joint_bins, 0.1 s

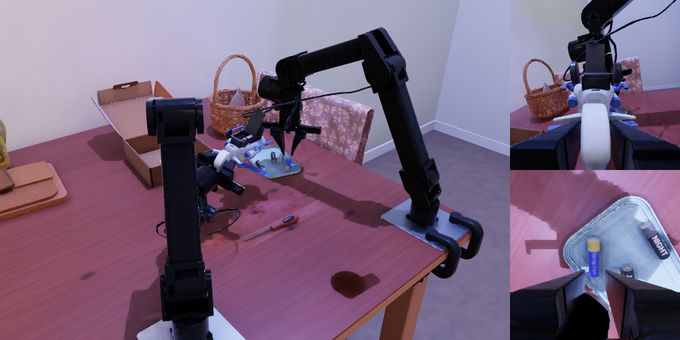R joints 15 118 94 -65 0 64, 379 -200 50, 1 0 -100, 75 66 1, 21. L joints -27 116 28 93 40 -171, 313 31 131, 40 -91 6, -88 -40 -23, 24. Camera -486 516 633, 71 -50 -50, -57 -82 0

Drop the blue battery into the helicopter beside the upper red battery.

128 130 123 134 128 128 60 128 128 128 128 128 128 0
